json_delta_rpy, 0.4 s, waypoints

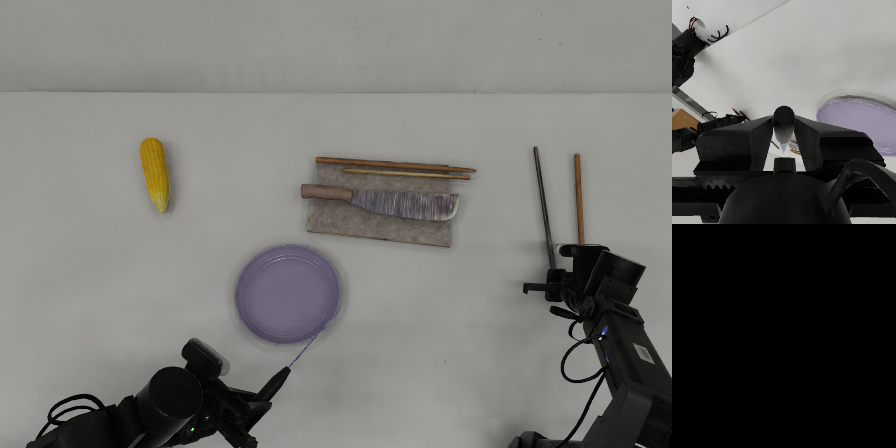R 337 -421 14, 61 -4 -79, 6 100 -1, 6. L 89 107 153, 26 -66 -70, 52 71 -48, 20. Camera -3 -10 892, 46 1 -89, 1 -100 -1

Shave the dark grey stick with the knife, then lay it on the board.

{"right": {"position": {"x": -15.5, "y": 33.1, "z": 59.9}, "rotation": {"roll": -1.5, "pitch": 2.6, "yaw": 8.5}, "grip": 0.00}, "left": {"position": {"x": 0.1, "y": 0.2, "z": -0.3}, "rotation": {"roll": -0.1, "pitch": 0.0, "yaw": 0.0}, "grip": 0.00}}
